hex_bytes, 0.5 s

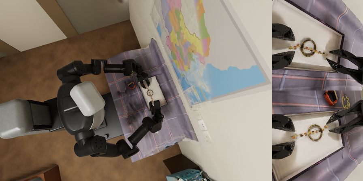R 158 1278 176, -6 77 64, 99 0 10, 27. L 101 1278 323, 38 76 -52, -81 0 -59, 27. Camera 1309, 0 98 22, 100 0 0

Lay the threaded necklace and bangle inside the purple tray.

84A80A74B800803802A2783D7F474F7F37FA7FCA3A
